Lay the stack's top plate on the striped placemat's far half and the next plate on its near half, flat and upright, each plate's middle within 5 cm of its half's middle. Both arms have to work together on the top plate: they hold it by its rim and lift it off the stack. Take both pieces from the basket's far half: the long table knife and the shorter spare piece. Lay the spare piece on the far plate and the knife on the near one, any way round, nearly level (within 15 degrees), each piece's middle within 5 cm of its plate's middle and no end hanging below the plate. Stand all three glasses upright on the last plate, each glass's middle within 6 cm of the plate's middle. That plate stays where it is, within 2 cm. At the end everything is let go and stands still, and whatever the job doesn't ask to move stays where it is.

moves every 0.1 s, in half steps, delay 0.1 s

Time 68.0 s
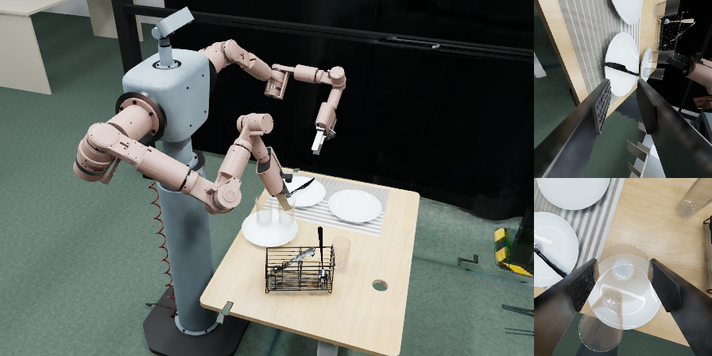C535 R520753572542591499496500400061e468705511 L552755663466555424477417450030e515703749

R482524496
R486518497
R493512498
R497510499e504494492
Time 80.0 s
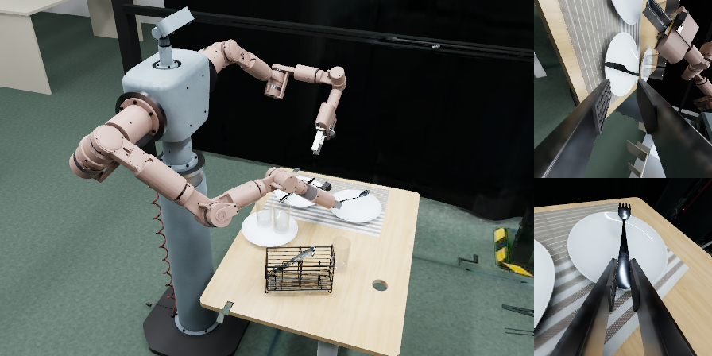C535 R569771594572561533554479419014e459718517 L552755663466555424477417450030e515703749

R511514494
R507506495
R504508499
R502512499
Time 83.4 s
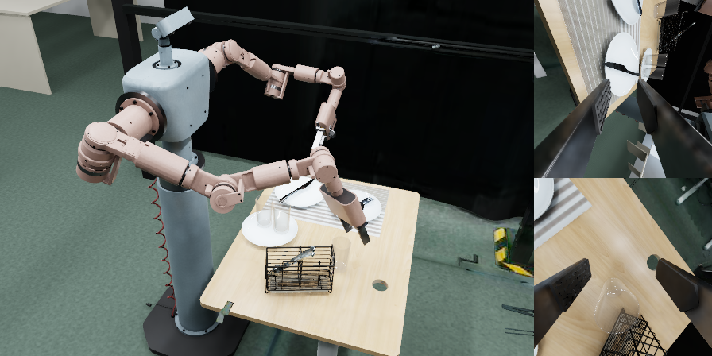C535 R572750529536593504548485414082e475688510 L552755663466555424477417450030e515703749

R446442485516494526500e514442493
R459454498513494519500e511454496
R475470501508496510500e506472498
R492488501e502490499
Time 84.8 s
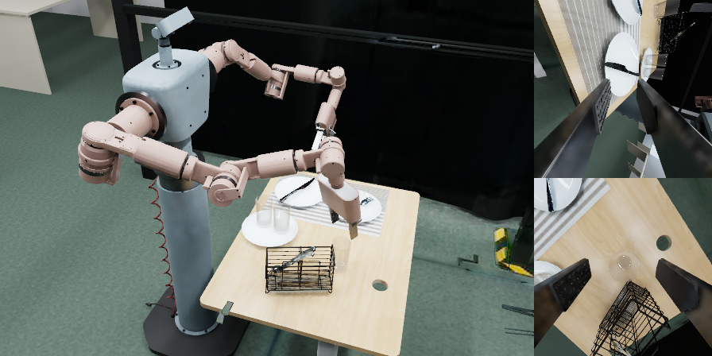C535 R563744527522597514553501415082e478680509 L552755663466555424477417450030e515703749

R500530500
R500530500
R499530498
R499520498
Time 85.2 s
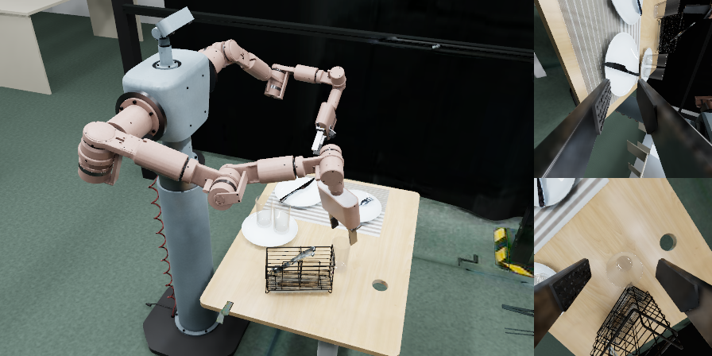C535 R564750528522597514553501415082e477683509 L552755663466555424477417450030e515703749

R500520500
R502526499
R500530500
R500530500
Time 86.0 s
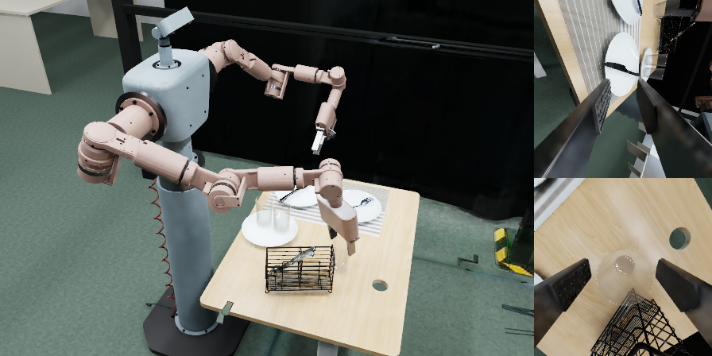C535 R564760527522597514553500415082e477686508 L552755663466555424477417450030e515703749

R501510497500500500460
R500504500500500500460
R500500500500500500460
R500500500500500500460
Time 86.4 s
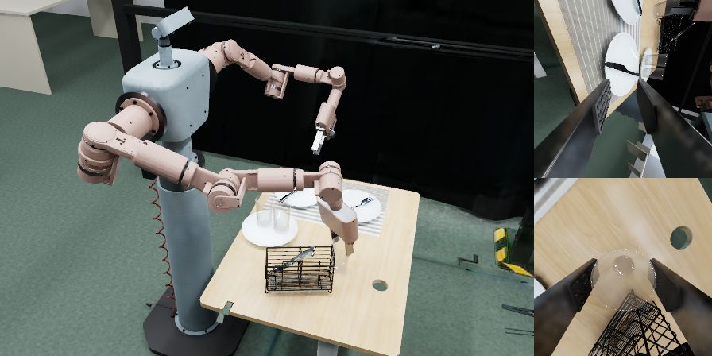C535 R564761527521597514553501415061e477686508 L552755663466555424477417450030e515703749

R500500500500500500460
R500488500
R500476500
R500472500
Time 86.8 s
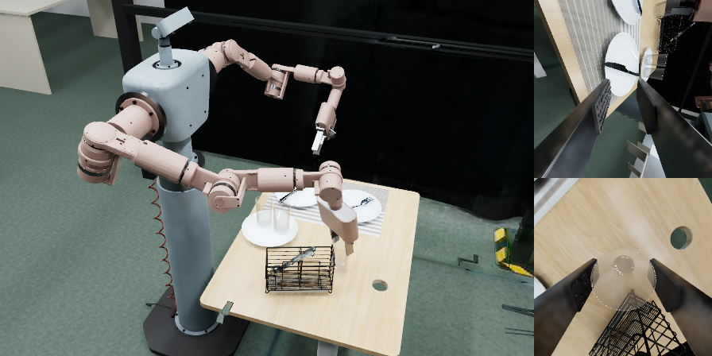C535 R564761527521597514553501415061e477685508 L552755663466555424477417450030e515703749

R502470499
R502468499
R500470500
R502480499
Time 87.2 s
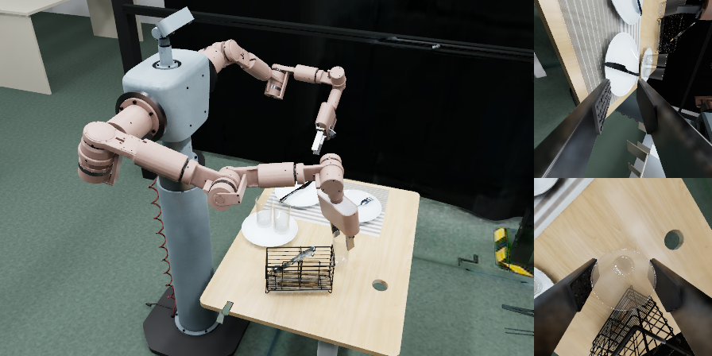C535 R564754527521597514553500415061e477683508 L552755663466555424477417450030e515703749

R502492499
hold
hold
hold
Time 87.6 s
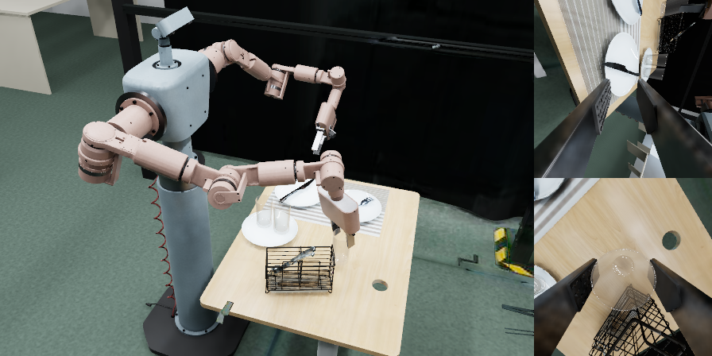C535 R564753527521597514553500415061e477683507 L552755663466555424477417450030e515703749

R502494499e499500498
R506482500501502496490e497504492
R511464500500502489490e495512480
R511452507500498487490e492514473
R502448512500496487490e491512469
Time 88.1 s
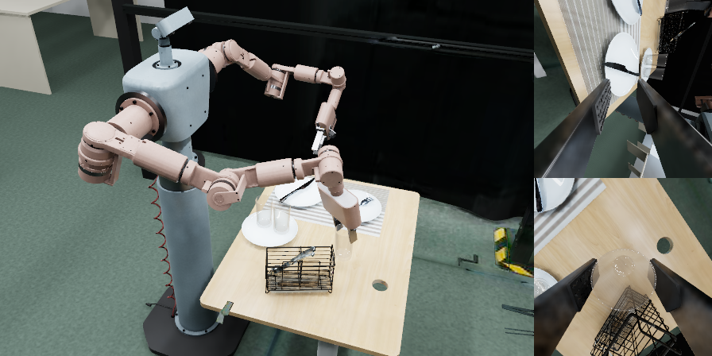C535 R566746528527595514552498415061e476684504 L552755663466555424477417450030e515703749

R487448528500492487490e488518462
R464456541498488488490e486520454
R436472553495482493490e482522451
R406494559496476499490e481520452
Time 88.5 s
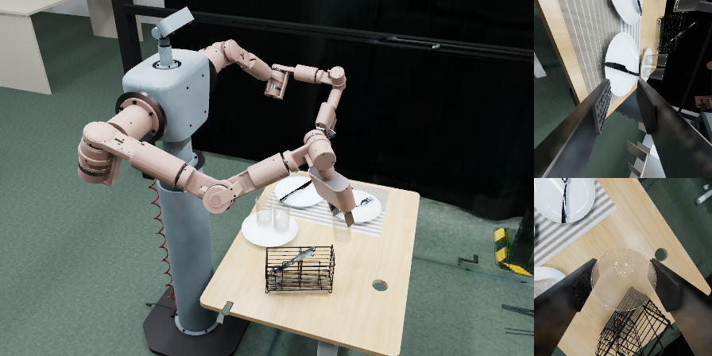C535 R559736537533593516559493419061e474688496 L552755663466555424477417450030e515703749

R382512557494472506490e481518452
R360530548491470512490e479516452
R352542536490472514490e479516454
R354546520488474515490e479514459
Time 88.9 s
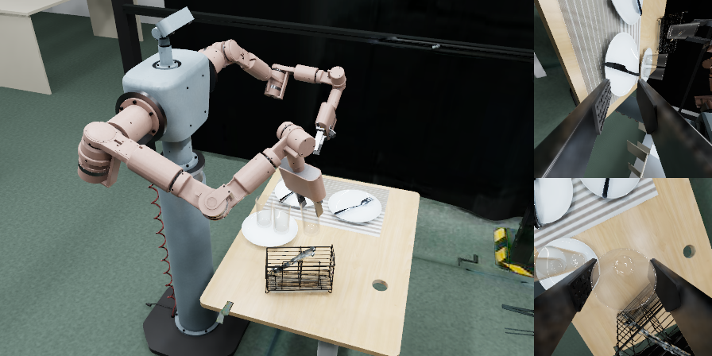C535 R531741548523596517574494433061e470691487 L552755663466555424477417450030e515703749

R369542509490476514490e482510466
R396534501492482513490e487508475
R437522497494490508490e493504486
R476508498e495502493
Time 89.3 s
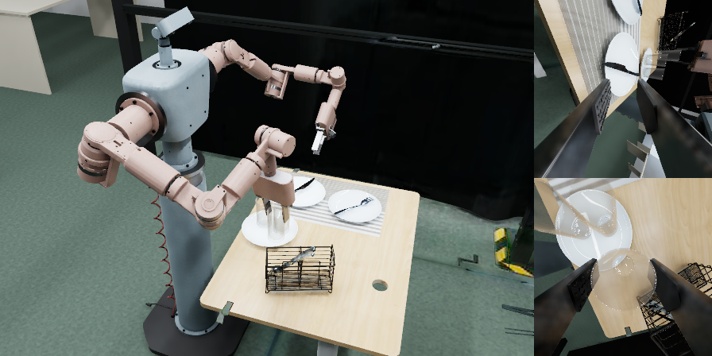C535 R509748548512598514582498443061e467693482 L552755663466555424477417450030e515703749

R496500499
hold
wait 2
R483514525504494499490e495518504
R452536573514484497490e485552516
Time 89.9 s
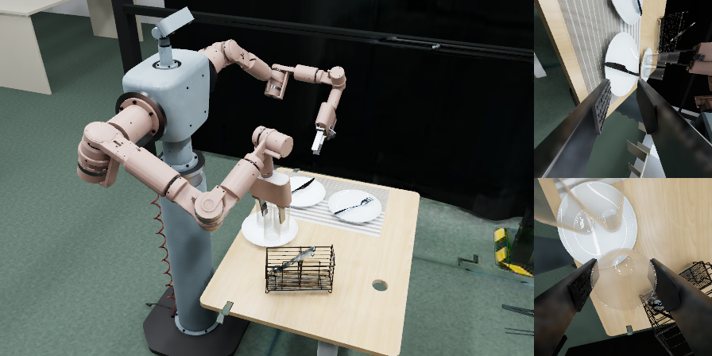C535 R508749550513598514583497444061e466695482 L552755663466555424477417450030e515703749

R439540584516482498490e481560519
R464522547508490499490e490534512
R490506512
hold
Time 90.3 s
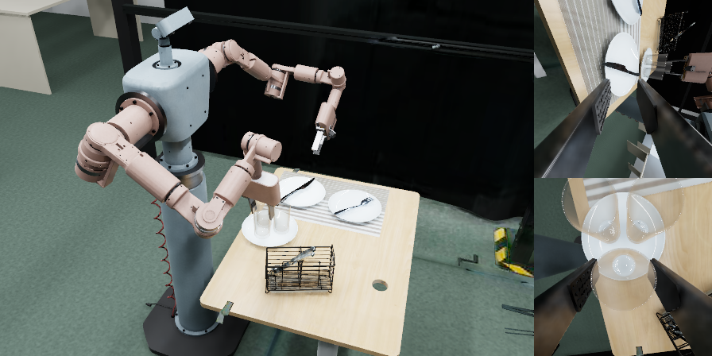C535 R500754560512597522587501451061e464702484 L552755663466555424477417450030e515703749

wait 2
R503510508
R507518514
R509522518
R507522519
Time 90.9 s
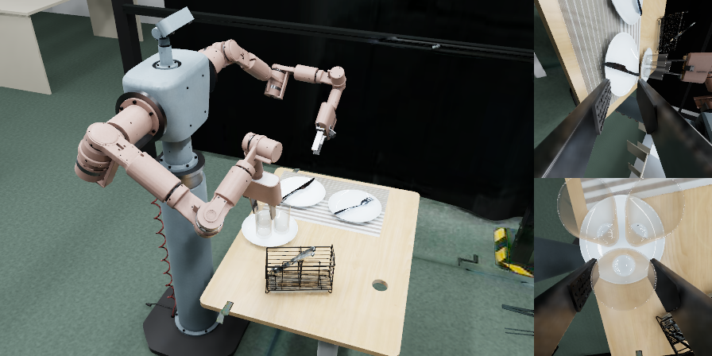C535 R502757563512597522587500451061e464703485 L552755663466555424477417450030e515703749

R505516513
R500510506
R501508502
R500506500
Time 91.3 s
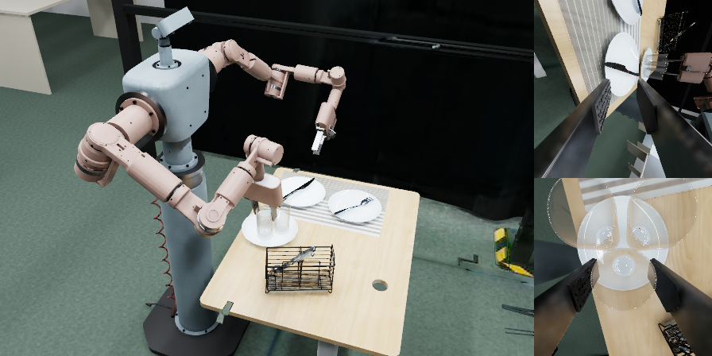C535 R502759564512597522587500451061e464704487 L552755663466555424477417450030e515703749

R500508500
R500506500500500500522
R500502500500500500522
R500500500500500500514
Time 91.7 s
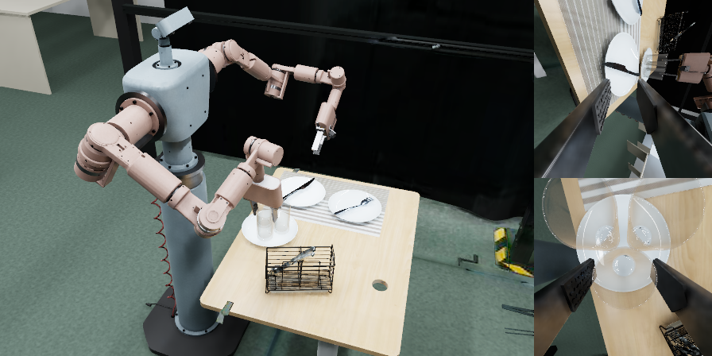C535 R502760565512597522587500451082e464704487 L552755663466555424477417450030e515703749

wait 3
R500488500
R500476500
R502470499
R501480502e509480497
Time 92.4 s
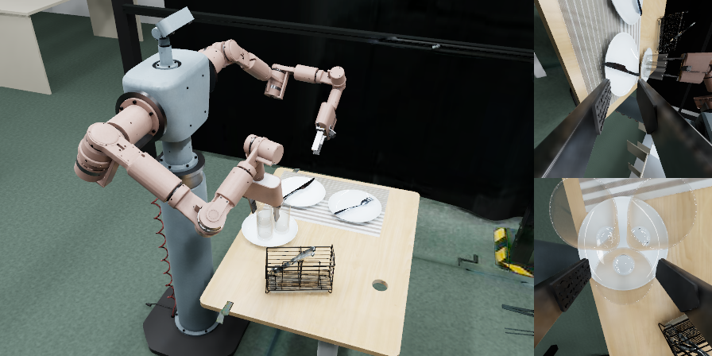C535 R502757564512597522587500451082e465703487 L552755663466555424477417450030e515703749

R500480500e509478497
R500476500
R502470499
R502480499
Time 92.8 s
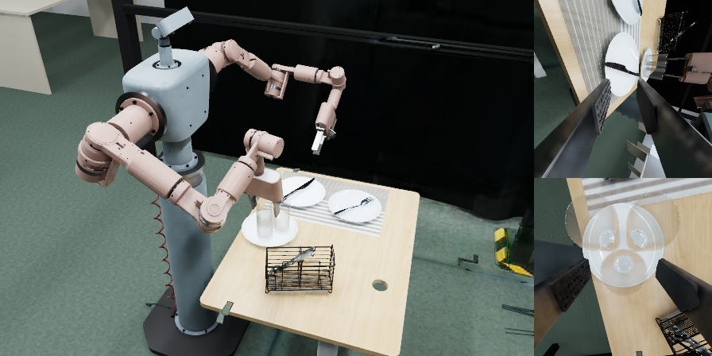C535 R502752564512597522587500451082e466699487 L552755663466555424477417450030e515703749

R500482500
R500476500
R501470502
R501480502
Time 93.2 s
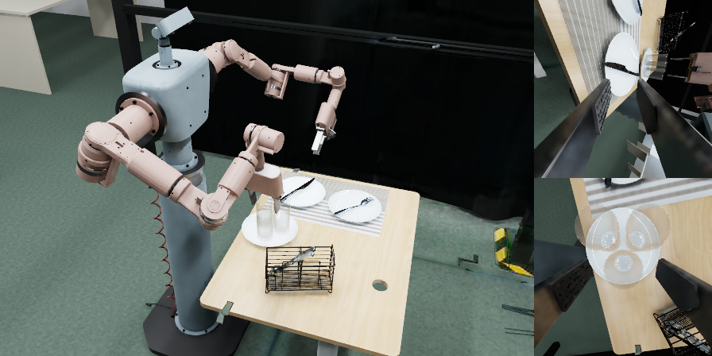C535 R502748564512597522587500451082e467697487 L552755663466555424477417450030e515703749

R501492502
hold
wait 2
R488468479e500484483
R464410436e499456449
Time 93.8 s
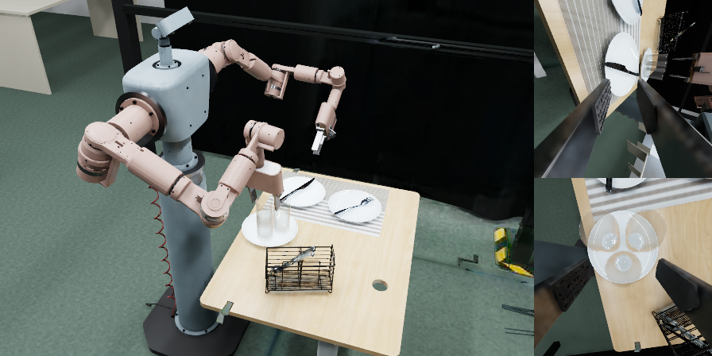C535 R501744564512597523587501452082e468694485 L552755663466555424477417450030e515703749

R462398422e496448442
R484446455e497470467
R499488485
hold
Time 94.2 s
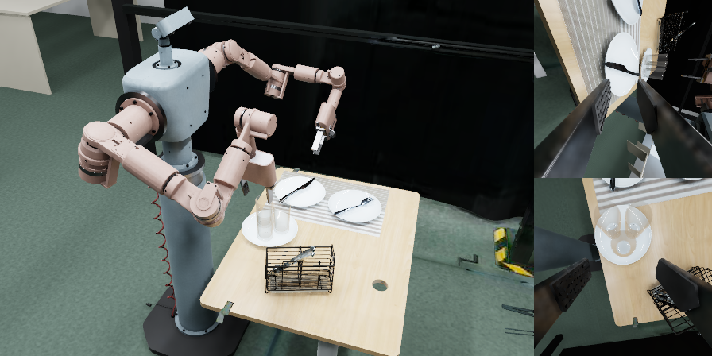C535 R496731554512597522587500451082e468688479 L552755663466555424477417450030e515703749

hold
hold
hold
hold
